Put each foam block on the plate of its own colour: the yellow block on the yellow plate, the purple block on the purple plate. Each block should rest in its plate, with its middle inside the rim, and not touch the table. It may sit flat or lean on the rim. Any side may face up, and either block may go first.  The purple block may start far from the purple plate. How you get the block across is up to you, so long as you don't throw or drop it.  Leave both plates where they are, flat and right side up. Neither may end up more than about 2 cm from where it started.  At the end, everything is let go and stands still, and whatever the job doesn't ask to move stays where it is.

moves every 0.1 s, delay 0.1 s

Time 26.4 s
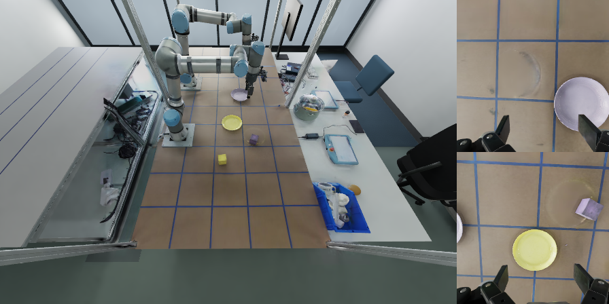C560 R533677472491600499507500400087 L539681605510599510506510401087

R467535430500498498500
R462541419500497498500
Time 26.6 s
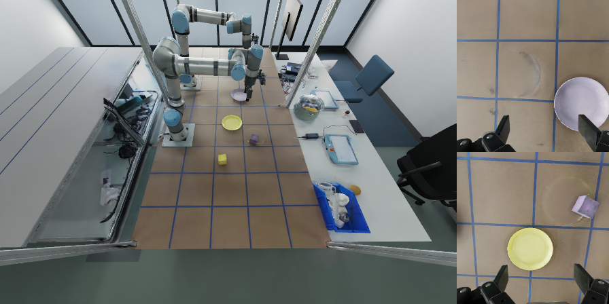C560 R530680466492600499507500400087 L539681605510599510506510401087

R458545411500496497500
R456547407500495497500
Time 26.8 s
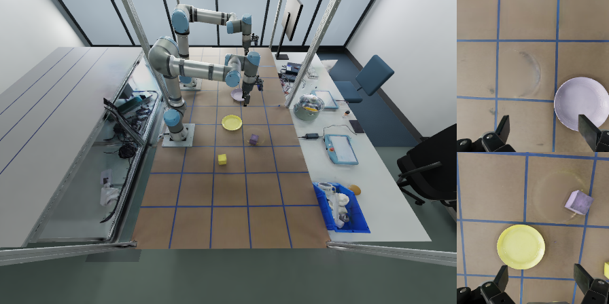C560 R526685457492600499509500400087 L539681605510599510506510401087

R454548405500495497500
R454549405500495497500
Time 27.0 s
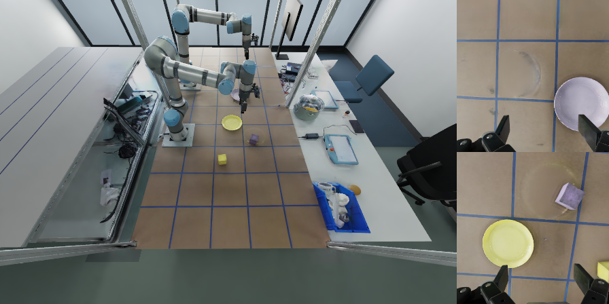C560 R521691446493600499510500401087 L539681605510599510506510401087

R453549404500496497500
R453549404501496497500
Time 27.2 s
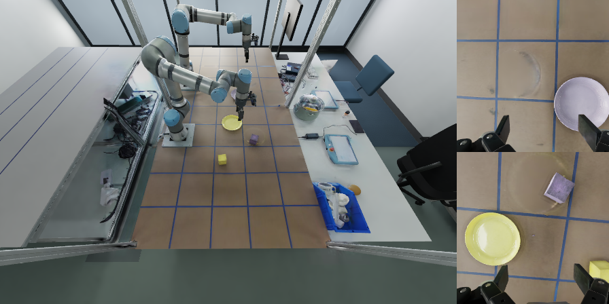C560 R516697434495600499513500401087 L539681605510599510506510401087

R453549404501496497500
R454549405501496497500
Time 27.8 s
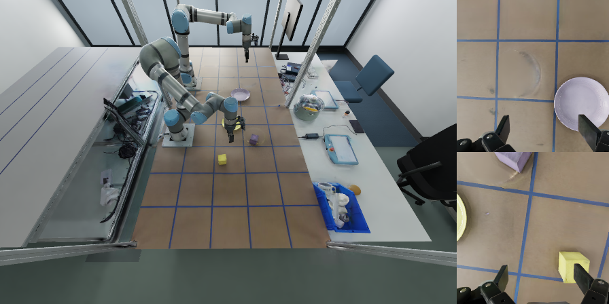C560 R500714399498600500518500402087 L539681605510599510506510401087

R468535434
R474528447
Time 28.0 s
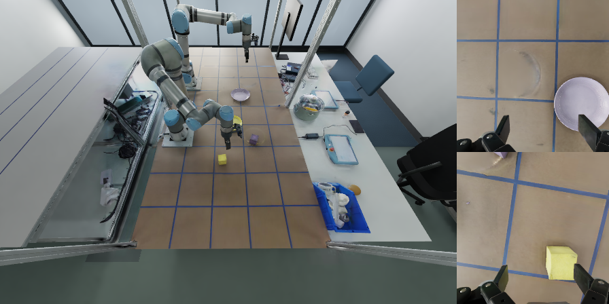C560 R495720389499600500519500402087 L539681605510599510506510401087

R482519464
R489512478
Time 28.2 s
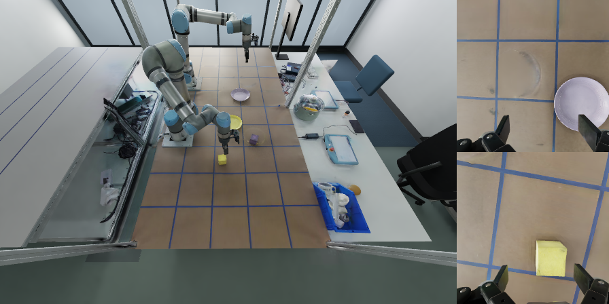C560 R492723382499600500520500402087 L539681605510599510506510401087

R494507488
R497503494
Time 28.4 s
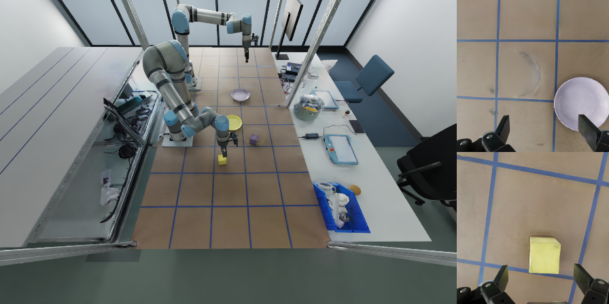C560 R490725379499600500520500402087 L539681605510599510506510401087

R499502497
hold
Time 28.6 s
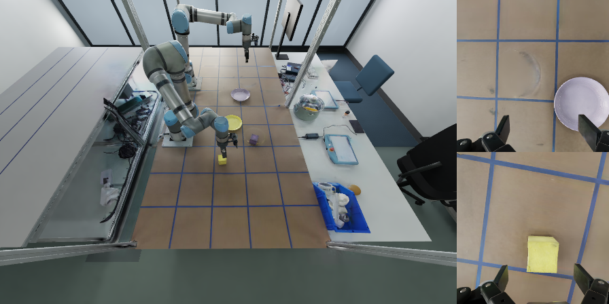C560 R490725378499600500520500402087 L539681605510599510506510401087

hold
hold
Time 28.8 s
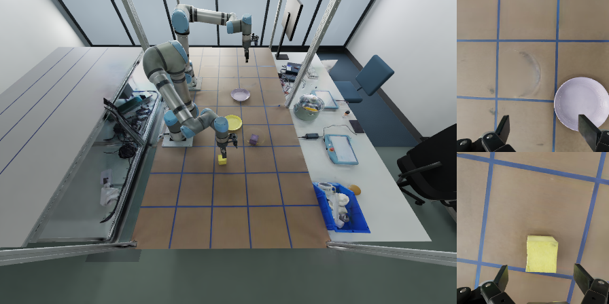C560 R490726378500600500520500402087 L539681605510599510506510401087

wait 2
R499509499500501499500
R497519496500502499500
R497535495500503499500
R496547494500505500500
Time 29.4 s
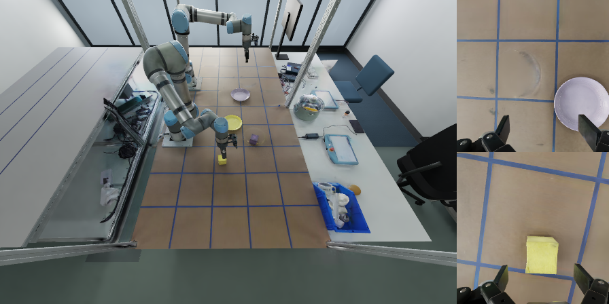C560 R490728377500600500519500402087 L539681605510599510506510401087

R497551495500504500500
R498552497500503500500
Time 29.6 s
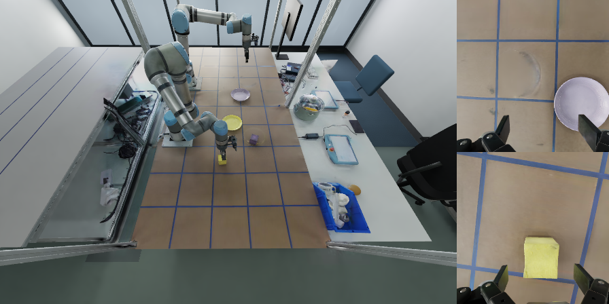C560 R489733377500600500518500402087 L539681605510599510506510401087

R498545498
R499538499
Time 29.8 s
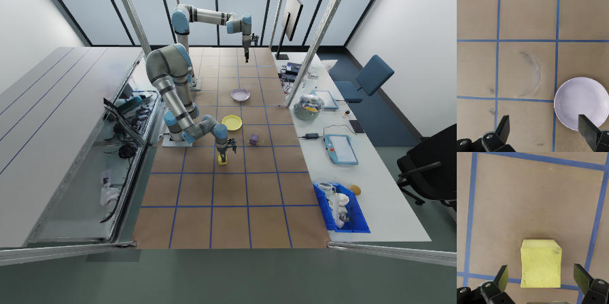C560 R489739376500600500516500401087 L539681605510599510506510401087

R499528500500501500460
R500520500500500500460
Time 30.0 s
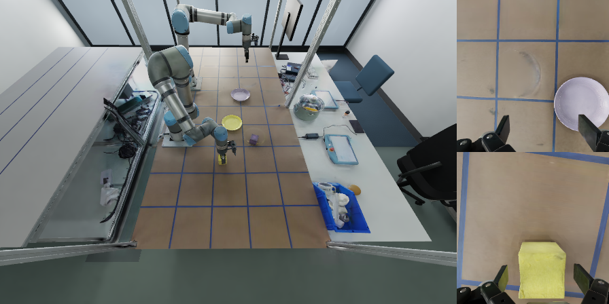C560 R489744376500600500516500401087 L539681605510599510506510401087

R500512500500500500460
R500507500
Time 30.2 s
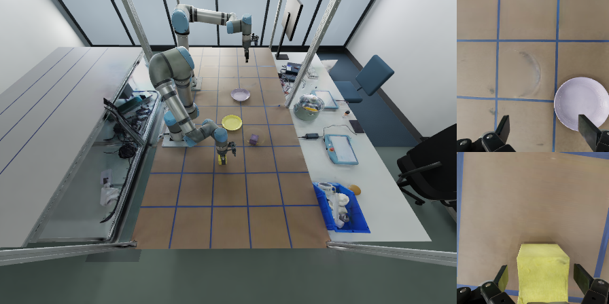C560 R489747376500600500516500401084 L539681605510599510506510401087

R500503500500500500460
R500502500500500500460
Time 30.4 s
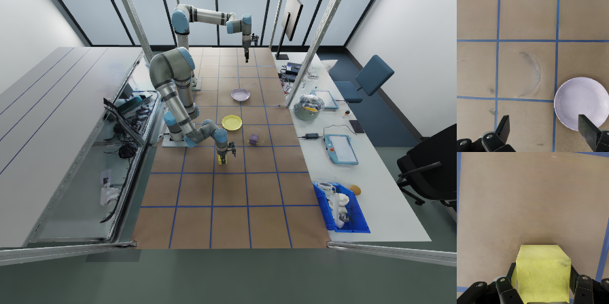C560 R489748376500600500516500401059 L539681605510599510506510401087

R500501500500500500460
R500500500500500500460
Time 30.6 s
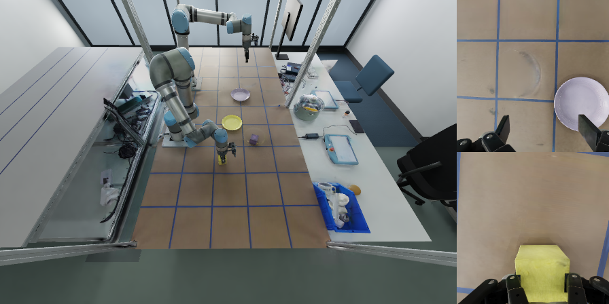C560 R489748376500600500516500401048 L539681605510599510506510401087

R500500500500500500460
R500499500500500500460
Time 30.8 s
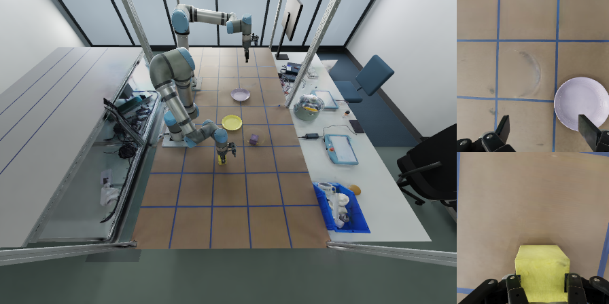C560 R489748376500600500516500401048 L539681605510599510506510401087

R500489500
R500479500
R500459503
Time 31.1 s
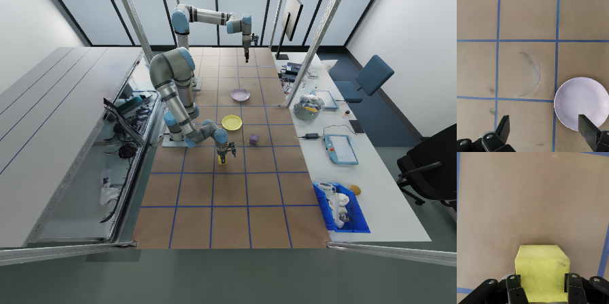C560 R489748376500600500516500401048 L539681605510599510506510401087

R502441505
R505433521500501500490
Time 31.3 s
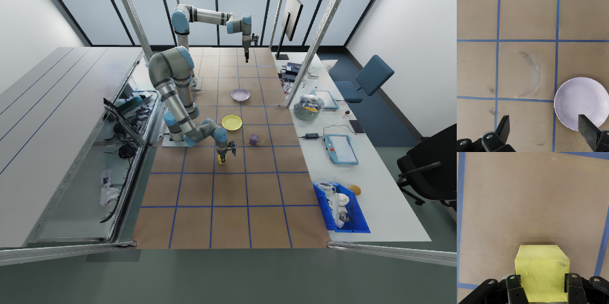C560 R489744376500600500516500401048 L539681605510599510506510401087

R508430535500503500490
R512438558500505500490
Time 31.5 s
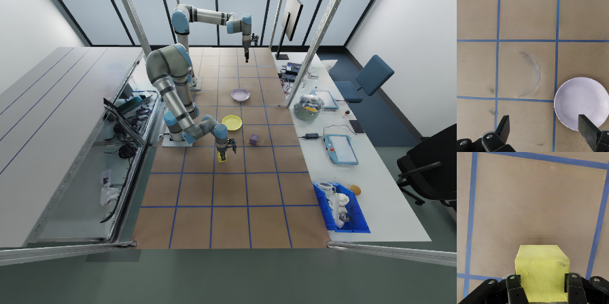C560 R489736378500600500516500401048 L539681605510599510506510401087

R515448576500507500490
R518462590500508500490
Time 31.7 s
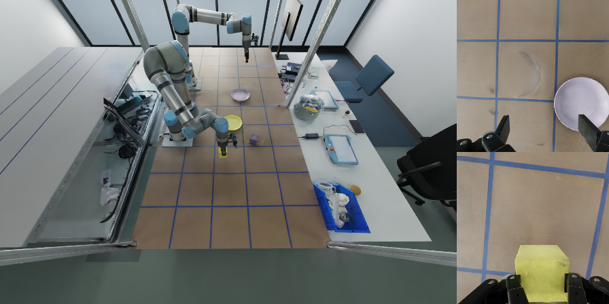C560 R491729384500600500514500401048 L539681605510599510506510401087

R520474599500509500490
R521484604500509500490
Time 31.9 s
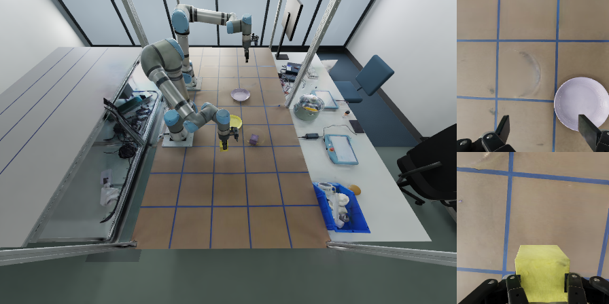C560 R493724394500600501511501401048 L539681605510599510506510401087

R521491607500510500490
R520496609500510500490
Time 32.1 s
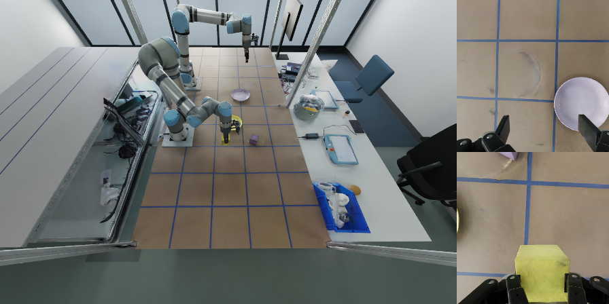C560 R496722407500600501507501400048 L539681605510599510506510401087

R520498610500510500490
R520501610500510500490
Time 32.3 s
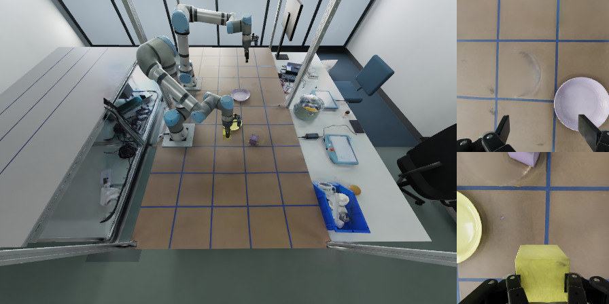C560 R498721420500600501503501400048 L539681605510599510506510401087

R521504609499510500490
R521510607499510500490
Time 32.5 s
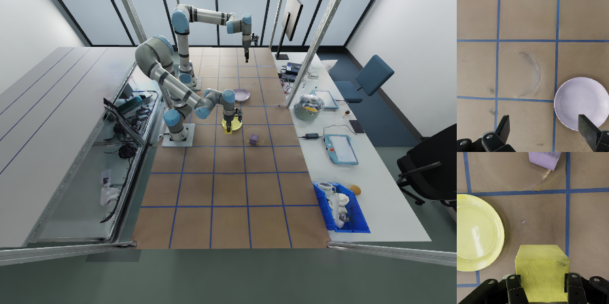C560 R500721433500600501499501400048 L539681605510599510506510401087

R521515604499509500490
R519525594500508500490
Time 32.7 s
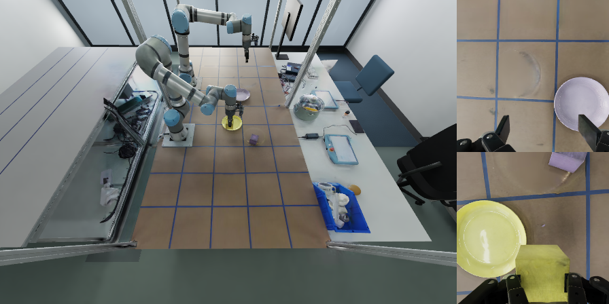C560 R503723446500600500494500400048 L539681605510599510506510401087

R517533584500506500490
R512542564500504500490
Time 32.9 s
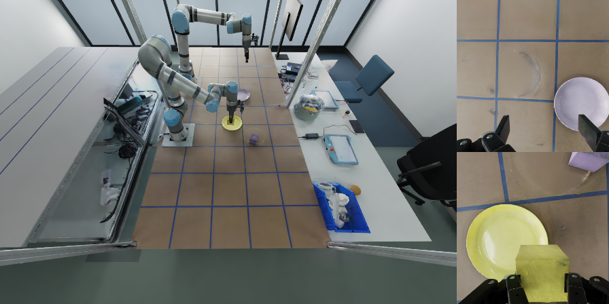C560 R505725458500600500491500400048 L539681605510599510506510401087

R509549547
R505549529
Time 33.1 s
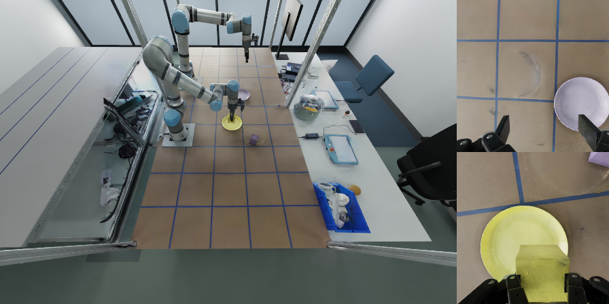C560 R507730466500600500489500401048 L539681605510599510506510401087

R502548516
R501539508
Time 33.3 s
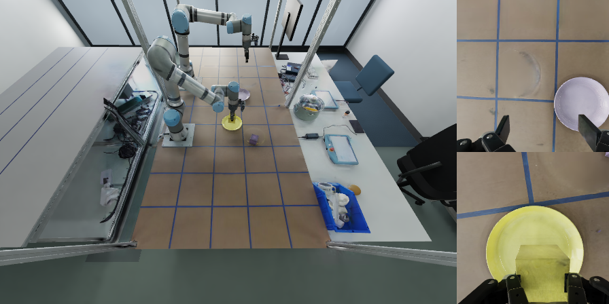C560 R508736470500600500488500401048 L539681605510599510506510401087

R500532503
R500523501500500500539
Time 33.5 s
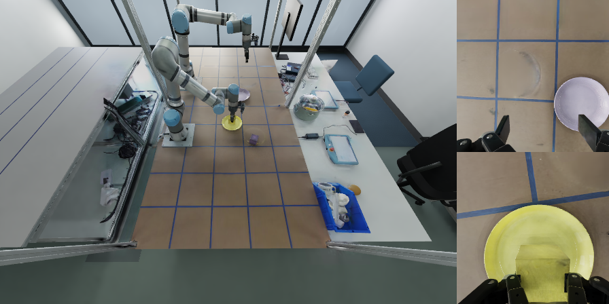C560 R508741472500600500488500401048 L539681605510599510506510401087

R500516500500500500539
R500510500500500500539
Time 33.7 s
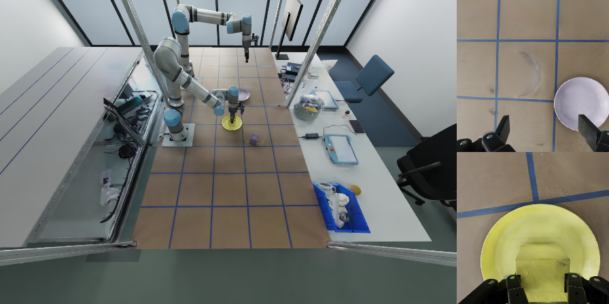C560 R508745472500600500488500401048 L539681605510599510506510401087

R500505500500500500539
R500502500500500500539
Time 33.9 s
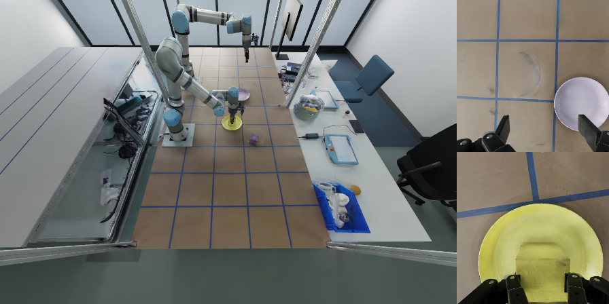C560 R508746472500600500488500401055 L539681605510599510506510401087

R500501500500500500525
R500500500500500500511
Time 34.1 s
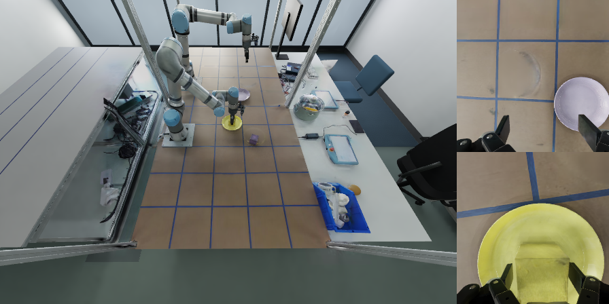C560 R508746472500600500488500401082 L539681605510599510506510401087

hold
hold
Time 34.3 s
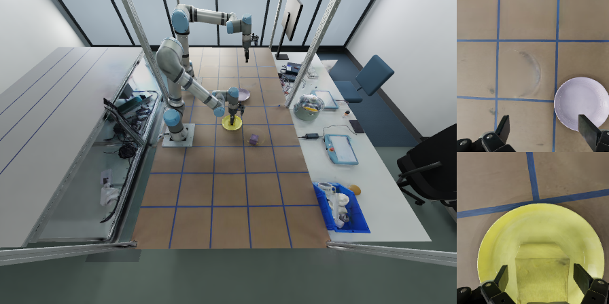C560 R508747472500600500488500401087 L539681605510599510506510401087

hold
R500488500 L495500513500498500500
R500477500 L489500525500496500500
R502458497 L481500545500491500500
R505443495 L474499561500487500500
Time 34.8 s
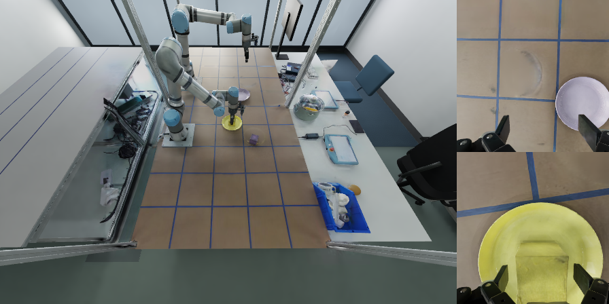C560 R508745472499600500488500401087 L538681607510599510507510401087

R517439482500502499500 L474499562500487500500
R528439470500504499500 L475500559500488500500
